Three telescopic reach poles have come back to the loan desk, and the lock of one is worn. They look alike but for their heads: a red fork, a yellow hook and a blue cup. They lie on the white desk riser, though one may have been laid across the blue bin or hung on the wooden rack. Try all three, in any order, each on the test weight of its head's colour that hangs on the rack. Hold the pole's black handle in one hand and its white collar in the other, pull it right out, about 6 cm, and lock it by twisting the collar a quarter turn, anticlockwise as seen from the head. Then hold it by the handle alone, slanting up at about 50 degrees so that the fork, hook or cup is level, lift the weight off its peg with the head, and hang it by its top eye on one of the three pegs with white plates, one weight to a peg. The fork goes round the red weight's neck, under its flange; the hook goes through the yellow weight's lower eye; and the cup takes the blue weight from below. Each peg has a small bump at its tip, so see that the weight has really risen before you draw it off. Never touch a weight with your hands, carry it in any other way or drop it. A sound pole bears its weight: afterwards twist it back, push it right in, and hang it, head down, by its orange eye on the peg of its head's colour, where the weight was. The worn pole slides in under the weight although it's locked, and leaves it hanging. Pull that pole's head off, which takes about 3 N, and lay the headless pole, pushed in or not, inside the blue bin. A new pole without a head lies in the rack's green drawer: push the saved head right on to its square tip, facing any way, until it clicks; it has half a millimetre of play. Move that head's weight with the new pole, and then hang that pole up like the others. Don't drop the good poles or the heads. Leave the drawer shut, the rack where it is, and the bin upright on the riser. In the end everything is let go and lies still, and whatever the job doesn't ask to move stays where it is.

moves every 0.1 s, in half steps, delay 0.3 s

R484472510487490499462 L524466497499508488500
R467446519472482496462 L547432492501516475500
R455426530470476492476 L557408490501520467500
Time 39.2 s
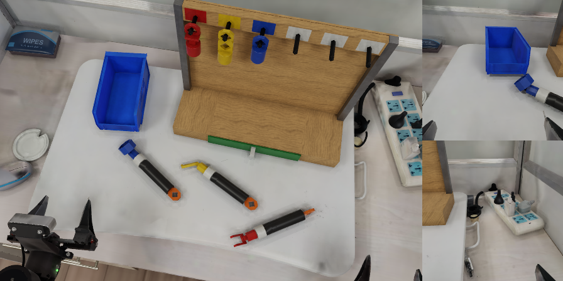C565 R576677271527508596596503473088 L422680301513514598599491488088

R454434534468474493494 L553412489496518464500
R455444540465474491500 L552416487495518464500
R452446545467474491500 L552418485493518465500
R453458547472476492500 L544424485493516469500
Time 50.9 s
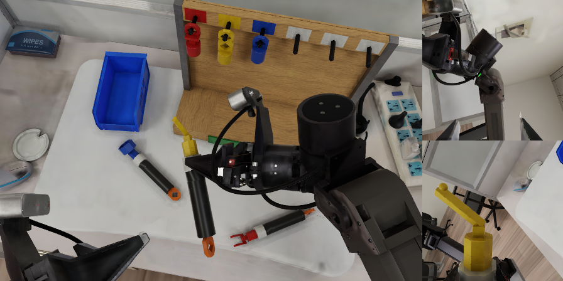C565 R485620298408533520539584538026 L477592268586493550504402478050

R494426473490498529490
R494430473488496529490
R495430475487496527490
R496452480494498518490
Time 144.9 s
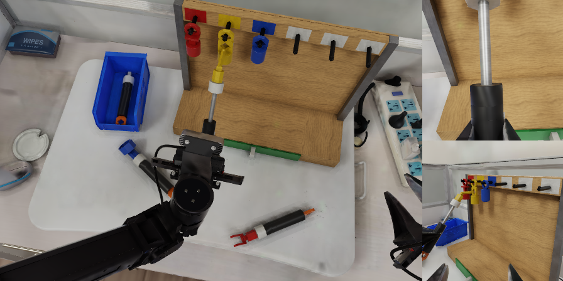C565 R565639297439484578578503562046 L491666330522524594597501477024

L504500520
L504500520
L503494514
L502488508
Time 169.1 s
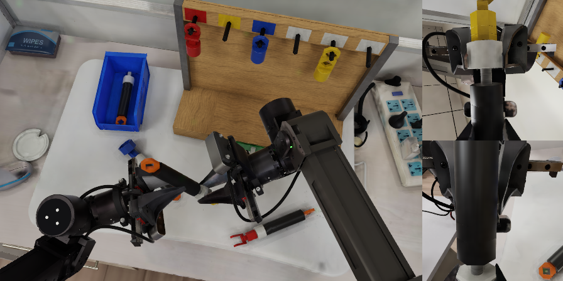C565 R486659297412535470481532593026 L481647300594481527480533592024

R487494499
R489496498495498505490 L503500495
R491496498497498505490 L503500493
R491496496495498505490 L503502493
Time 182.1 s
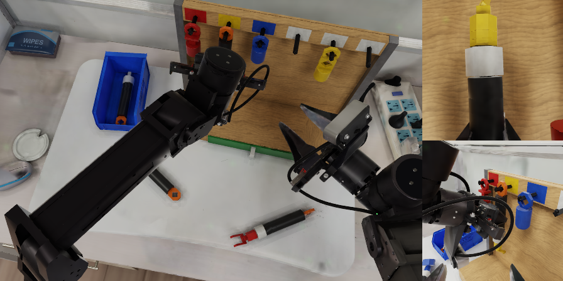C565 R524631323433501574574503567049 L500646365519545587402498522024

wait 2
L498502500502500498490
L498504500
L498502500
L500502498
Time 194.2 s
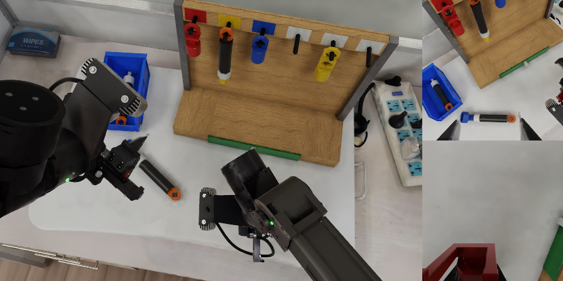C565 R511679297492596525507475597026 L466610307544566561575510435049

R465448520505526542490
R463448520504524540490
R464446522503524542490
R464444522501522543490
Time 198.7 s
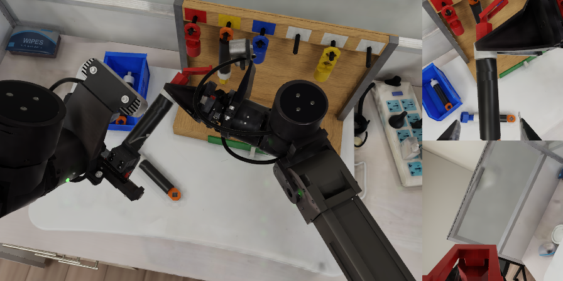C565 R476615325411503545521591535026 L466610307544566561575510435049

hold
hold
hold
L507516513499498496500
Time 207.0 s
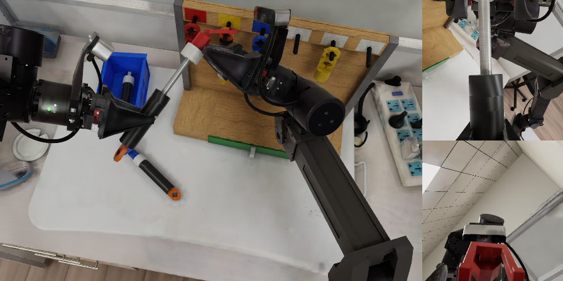C565 R487605335414450511471565570048 L471619315593538504531430435024

R543526491 L501508504
R556526486 L502522508509488502490
R561526487504500501500 L502534510519476504490
R555528478509514496500 L504536518526468507490
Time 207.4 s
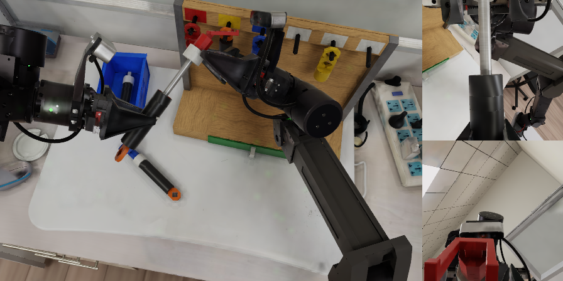C565 R488608335414451511470568567048 L472620315593538503530431434024

R550528467514526491500 L503536524528466506490
R551520461524534489500 L501542526526466509490
R553522462526538486500 L501540526526464509490
R555528468523538485500 L501538526528464508490
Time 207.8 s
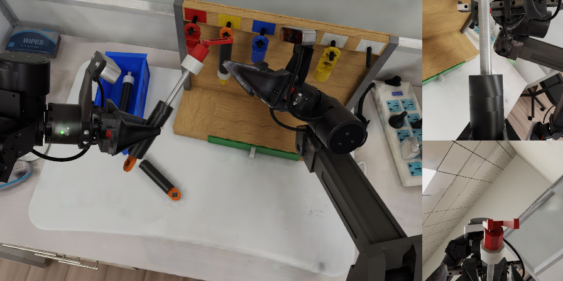C565 R499614333414452516475568568048 L472628315590540518541439432024

R555526470521538485500 L500538529528464508490
R555526470521538483500 L498536529526462509490
R555528470521538481500 L498536529527462511490
R555528470520538479500 L496534528529462510490
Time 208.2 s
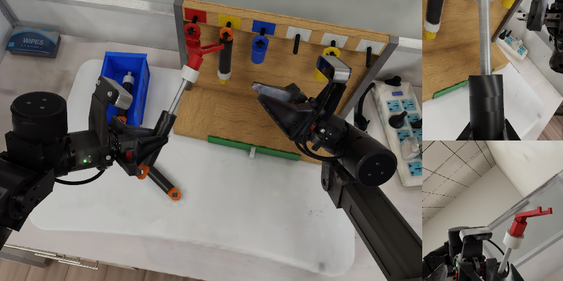C565 R510619325415457529497560580048 L473638316581542540557453433024

R555530472520536479500 L494534528529462510490
R555530472520534477500 L494532528526462509490
R555530470517534476500 L494530528526460509490
R553530470517534474500 L491528526527460511490
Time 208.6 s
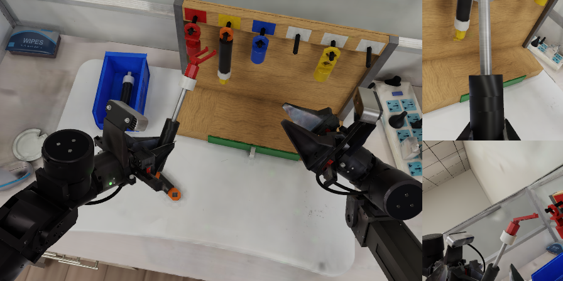C565 R520623318418463544523550584048 L474649318568541560573468439024

R553532470517534472500 L491530526527460511490
R553534472514532470500 L491532524525460511490
R555534472514532470500 L491530524525460511490
R551532473513528473500 L489522525525462511490
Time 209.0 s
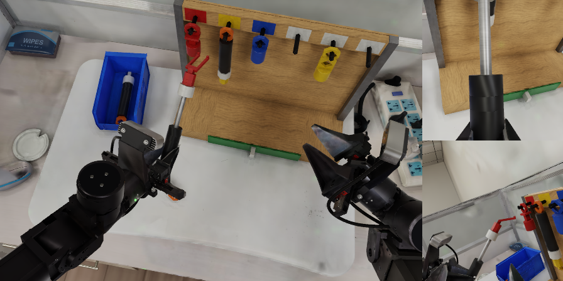C565 R530628311424470557546536581048 L475658321551537577586483451024

R543530479509524476500 L487514523522466510490
R533524483508518478500 L488506519518470506490
R521518492505510487500 L488498513513478501490
R517516492503508487500 L488494513508486498490
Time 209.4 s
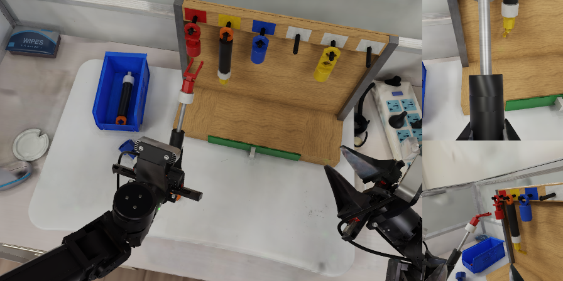C565 R540633306431476568564522573048 L476666323534532588594496465024

R516514490503510487500 L491492516505490497490
R514514489503510485500 L493494516503492497490
R513514493501508487500 L493490516505494497490
R513514495502508489500 L495488513505494497490
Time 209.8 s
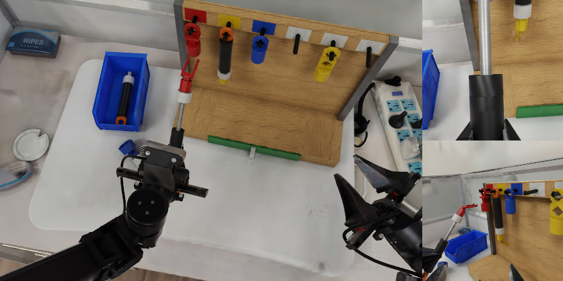C565 R545636303436481574574512567048 L475668325524527593597501475024

R513512495502506491500 L497488513505494497490
R513510495503504493500 L495492513503494497490
R511510494 L495494513502494498490
R505508495 L494492509
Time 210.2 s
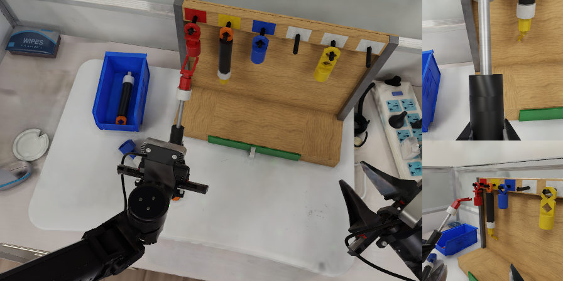C565 R547637301438484577577506563048 L475669327524526594597502475024

R499504496 L493492506
R498502498 L493494506
R498504498 L493494506
R498504498 L493494504
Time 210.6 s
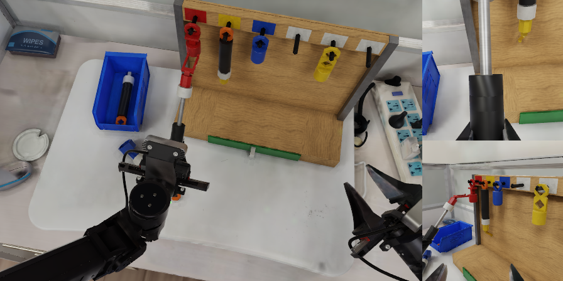C565 R550638300440484579579504561048 L476669328523526594597502475024

R498504498 L493494504
L495494503
L497496503
hold
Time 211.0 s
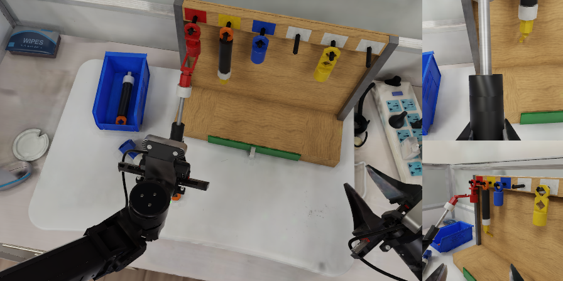C565 R549638300440484578579503561048 L475669328523526594597502476024

hold
hold
hold
hold
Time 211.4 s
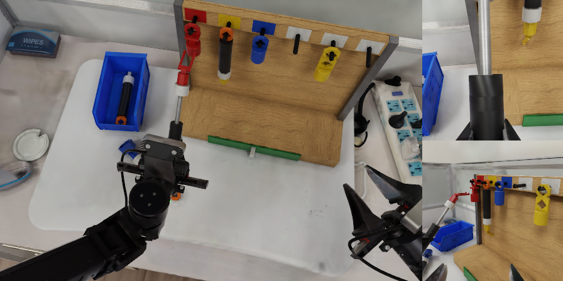C565 R549639300439484578578503562048 L475668329521525594597501477024

L501498504
L502496508498500502490
L503496514
L505502513
L506506507
L505502503
L505500503500504500490
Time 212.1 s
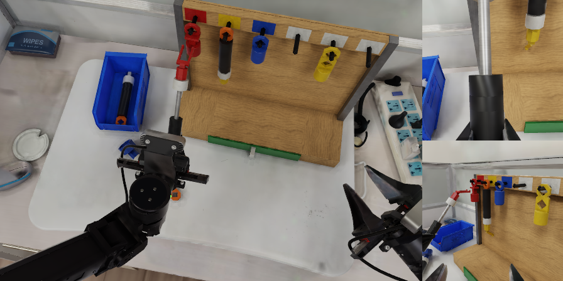C565 R549639300439484578578503562048 L475667331520525595598501479024

L504502501
L506502499
L504502499
L504502499
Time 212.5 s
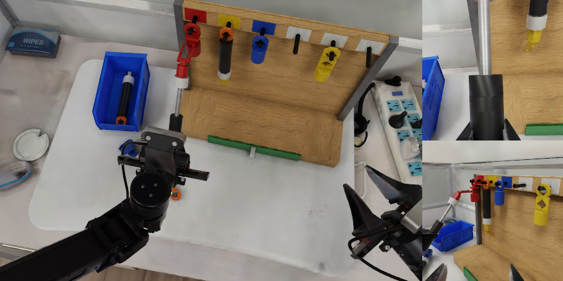C565 R549639300439484578578503562048 L475667332520525595598501479024

hold
hold
hold
hold
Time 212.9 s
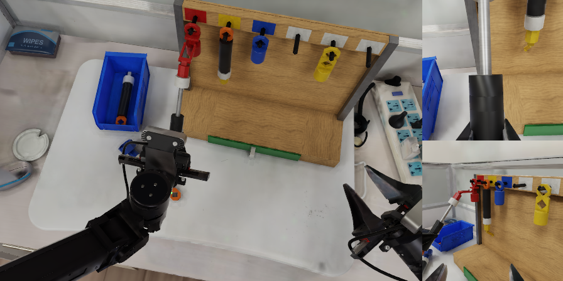C565 R549639300439484578578503562048 L475667332521525594598501478024

hold
L501500504
L502500508
L502498512
L503494516
L505494522
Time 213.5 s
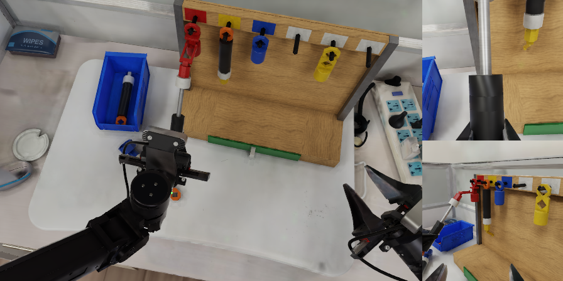C565 R549639300439484578578503562048 L476667332522526594597501477024

L507494525
L507494525
L507494523
L505490515
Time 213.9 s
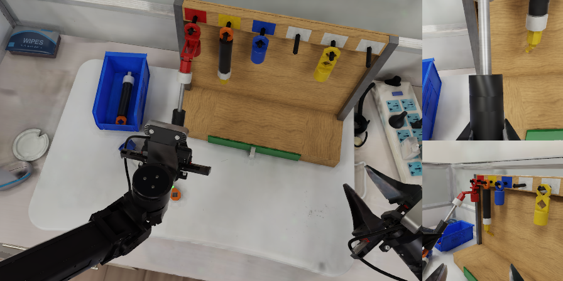C565 R549639300439484578578503562048 L476668336521526594597501477024

L504484507
L501478504
L498476500502500500490
L498474498
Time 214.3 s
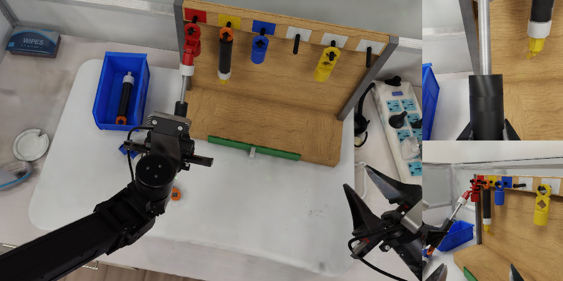C565 R549639300439484578578503562048 L477667339522525594597501477024

L498474500
L500480502
L503486503502500498490
L501486504
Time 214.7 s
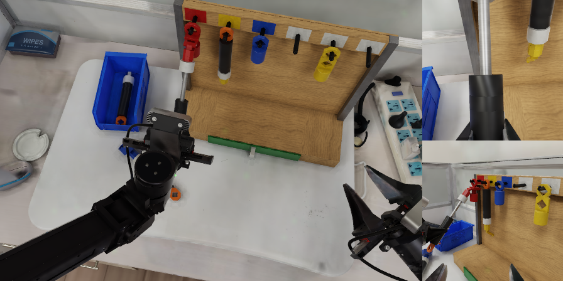C565 R549639300439484578578503562048 L477665339522526594597502477024

L500486502
L502486502
L502486502
L500486502
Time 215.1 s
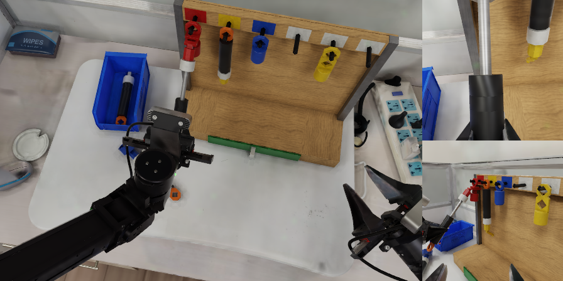C565 R549639300439484578578503562048 L477664340522527594597502477024

L502486502
L500488502
L500490500
L500494500
L500494500
L500494500
